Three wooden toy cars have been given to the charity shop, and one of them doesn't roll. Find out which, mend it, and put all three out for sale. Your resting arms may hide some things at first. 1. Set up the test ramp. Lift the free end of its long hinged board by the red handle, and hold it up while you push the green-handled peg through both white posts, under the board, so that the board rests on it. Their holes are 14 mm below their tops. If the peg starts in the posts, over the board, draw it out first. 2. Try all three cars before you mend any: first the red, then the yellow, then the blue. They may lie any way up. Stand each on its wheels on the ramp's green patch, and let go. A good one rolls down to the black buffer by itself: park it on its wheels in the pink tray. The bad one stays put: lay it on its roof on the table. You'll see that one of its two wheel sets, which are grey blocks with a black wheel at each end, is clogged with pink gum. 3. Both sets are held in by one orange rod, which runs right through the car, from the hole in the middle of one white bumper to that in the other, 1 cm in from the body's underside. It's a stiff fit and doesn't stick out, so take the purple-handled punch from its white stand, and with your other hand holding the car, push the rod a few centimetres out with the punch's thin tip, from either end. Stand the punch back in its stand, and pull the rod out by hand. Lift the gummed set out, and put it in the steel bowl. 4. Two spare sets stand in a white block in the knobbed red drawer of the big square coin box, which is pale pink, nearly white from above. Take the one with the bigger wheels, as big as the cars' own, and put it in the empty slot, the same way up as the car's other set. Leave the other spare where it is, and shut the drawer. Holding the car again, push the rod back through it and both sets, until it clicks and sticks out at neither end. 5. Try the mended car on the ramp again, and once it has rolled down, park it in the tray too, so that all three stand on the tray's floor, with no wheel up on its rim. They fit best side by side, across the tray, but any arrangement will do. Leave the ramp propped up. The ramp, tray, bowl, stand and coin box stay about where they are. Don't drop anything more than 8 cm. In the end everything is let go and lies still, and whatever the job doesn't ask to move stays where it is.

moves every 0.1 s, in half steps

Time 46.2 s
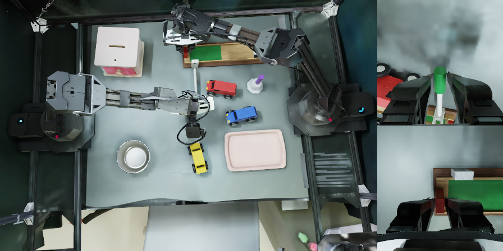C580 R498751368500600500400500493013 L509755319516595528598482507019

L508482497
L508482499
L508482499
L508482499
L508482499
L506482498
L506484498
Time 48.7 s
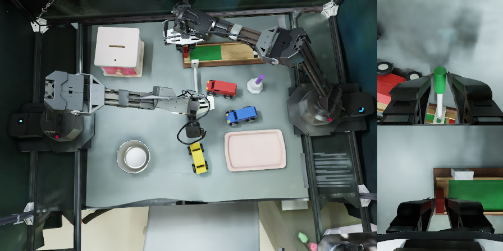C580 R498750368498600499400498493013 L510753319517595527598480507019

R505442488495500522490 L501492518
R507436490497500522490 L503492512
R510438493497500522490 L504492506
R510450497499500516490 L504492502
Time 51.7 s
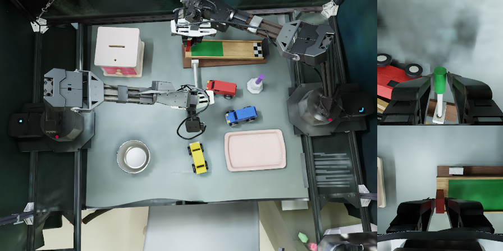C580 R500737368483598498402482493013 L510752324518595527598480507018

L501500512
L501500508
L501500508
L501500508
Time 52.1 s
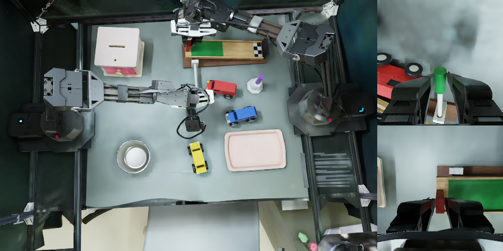C580 R500737368483598498402482493013 L510752324518595527598480507018

L501500508
L502500504
hold
hold
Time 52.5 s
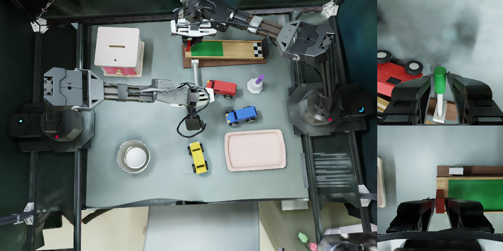C580 R500737368483598498402482494013 L510752325518594527598479507018

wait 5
L499500508
L497500518
L498500532
L497500544
L497500548500500496490
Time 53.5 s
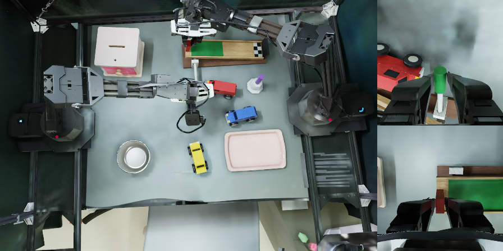C580 R500737368483598498402482494013 L510752330518594527598479507019

L497502548
L497504548
L493504548502502498490
L495504542
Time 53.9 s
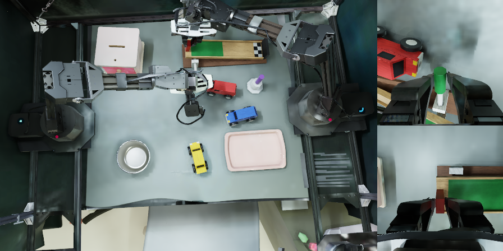C580 R500737368483598499402482494013 L509752338520594527597477508019

L498502536502500496490
L497504524
L497504514
L498504508
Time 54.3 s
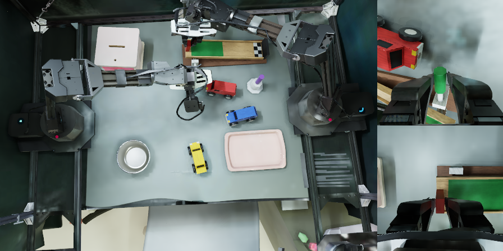C580 R501737368483598499402483494013 L509752341522594527597475509019

L498504504
L498504504
L498504504
L498504504
L498504504
L498502504
L498502504
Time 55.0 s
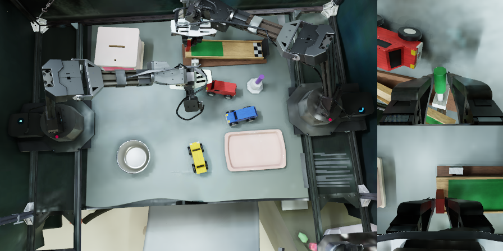C580 R501737368483598499402483494013 L509752341522594528597475508018

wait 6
L500500502
L501498508502500500490
L499498514
L497500518
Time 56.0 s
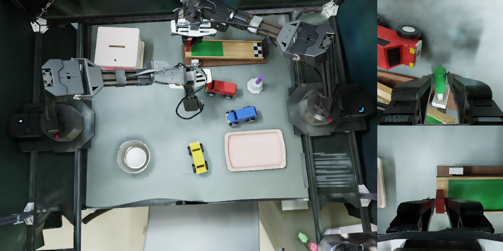C580 R501737368483598499402483494013 L509752342522593528597475507018

L497500522504500498490
L496500526
L496500526
L497500524500498498490
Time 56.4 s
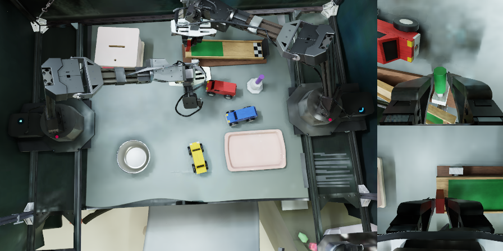C580 R501737368483598499402483494013 L509752345523593529596474506018

L497500524
L499500522500498496490
L501500516
L499500512
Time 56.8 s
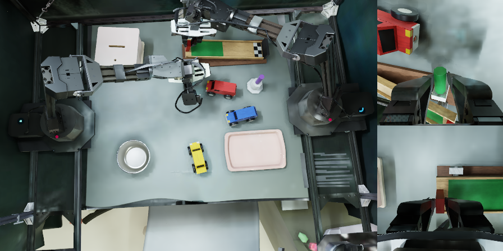C580 R501737368483598499402483494013 L508752348524592530596473507018

hold
hold
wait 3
R498510500502500502490
R494516500502500506490
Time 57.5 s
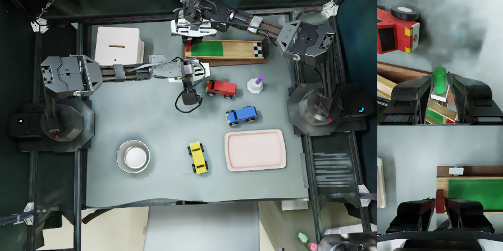C580 R500738368482598499402482494013 L508752348524592530596473507018

R492524499502500506490 L500500500500500500520
R492526501504500506490 L500500500500500500520
R494520502 L500500500500500500516
R496512502
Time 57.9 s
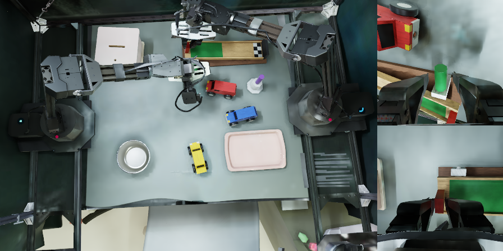C580 R500741368479598500402479494013 L508752349525592530596472506037

R498506500500498500532 L500500494
R498504502500500500532 L500502494
R498504502500500500525 L500502494
R500504502500500500506 L500502494
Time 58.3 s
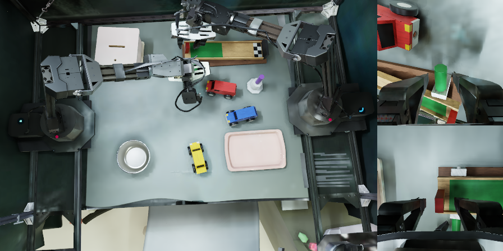C580 R500741368479598500402479494044 L508752349525592531596472506037

R500504502 L500502494
L500502494
L500502494
L500502494
L500500494
hold
R500504500
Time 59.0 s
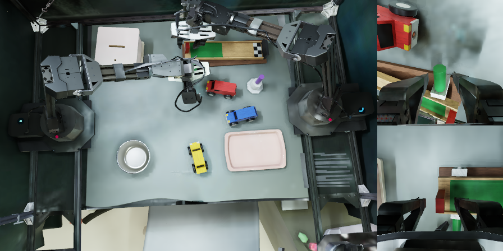C580 R499741368479598500402479494044 L508752349524592530596473507037

hold
R500504500
R500504500
R500504500
R500504500
R500504500
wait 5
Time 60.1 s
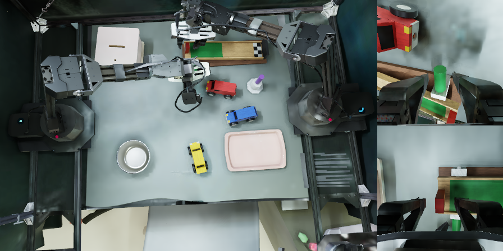C580 R499741368479598500402479494044 L508752349524592530596473507037

hold
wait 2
L494486494498498500500
L491470487
L482436471494490494500
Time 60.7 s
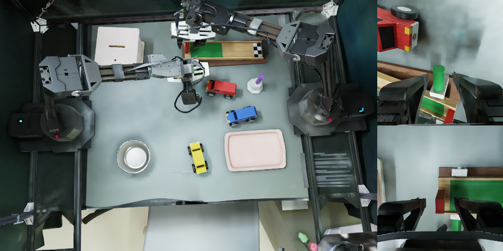C580 R499741368479598500402479494044 L507749347523593529596473508037

L473412458491482491500
L459426445483464487500
L452448439477452485500
R504484502 L448462437475446482500
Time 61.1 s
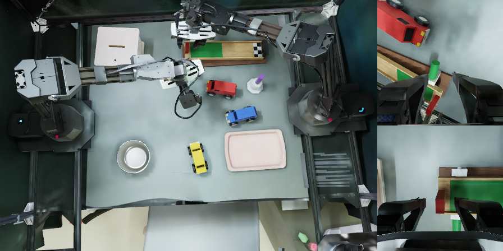C580 R499741368479598500402479494044 L501737338526593525588467534037

R510468503500498500500 L446466436475446482500
R520440495504490498500 L448466437475448482500
R531414490506482498500 L448468439473448484500
R540428472508464497500 L446470438471448484500
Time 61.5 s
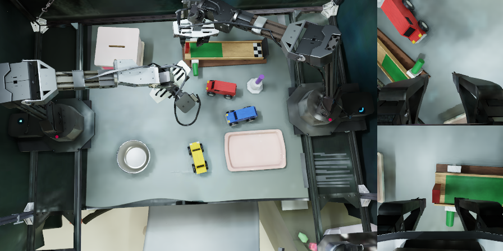C580 R503734367482598500403482486044 L493730328529594519567466566037

R549460455510448493500 L448470439471446484500
R556490441511440489505 L448472439471448486500
R557500429509438489505 L448472437471450486500
R557502429507438490506 L446472438471450488500
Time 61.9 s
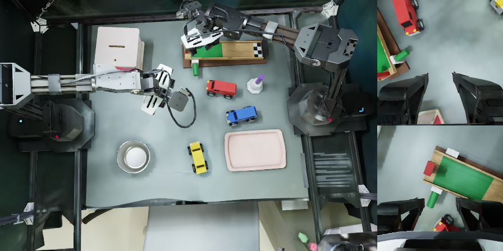C580 R512732358488599500414489451049 L485723317534593512537475589037

R556504433505440490500 L446474438469450488500
R556504437505440490500 L448474439469452488500
R554504435505440490500 L448474441469452488500
R554506435505440490505 L453478449473460490500
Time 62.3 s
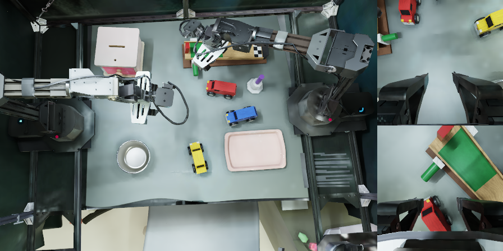C580 R520733347494600499438495422052 L476716307540592505506492600037

R554506437505438490505 L459484457476468493500
R554508437503438490505 L470494474486482497500
R554508437502440492500 L479500485494490500500
R548518445500452494500 L488508495
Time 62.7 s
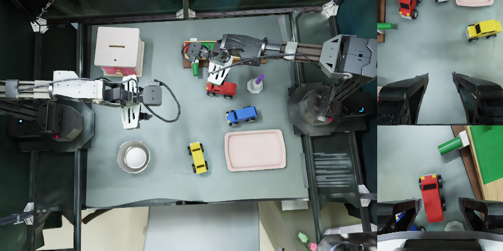C580 R528734337498600500471499404057 L471713302543590502494501600037

R539526452500462494500 L494512498
R526532472500480496500 L496514502
R515534485498492498500 L496516502
R508524493 L498514502
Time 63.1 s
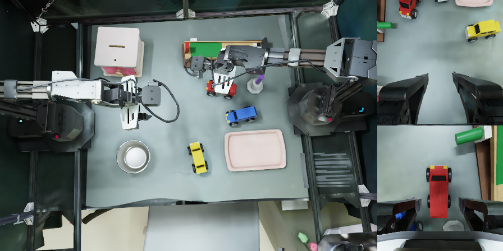C580 R531738332499600500483500401057 L471713301544590502493501600037

R508514495 L498516502
R508510495 L498516502
R510510495 L498514502
R510510495 L498514502
R510510497 L498514502
R508510497 L498514502
R508510497 L498514502
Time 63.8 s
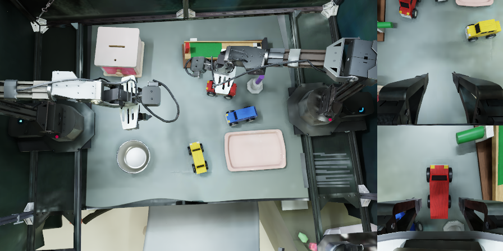C580 R531739332499600500483500401057 L471713302543590502493501600037

R508508497 L500512502
R506506496 L500510500
R506506496 L500508500
R506506498 L502508500
R506506498 L502508500
R506506498 L502508500
R506506498 L502506500
R506506498 L502506500
R506506498 L502506500
R506506498 L502506500
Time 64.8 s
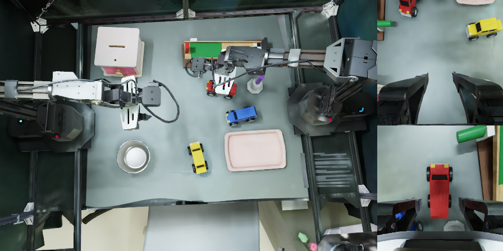C580 R532739332500600500483500401057 L470714302542590502493501600037

R504506498 L502506500
R502504498 L502504500
hold
hold
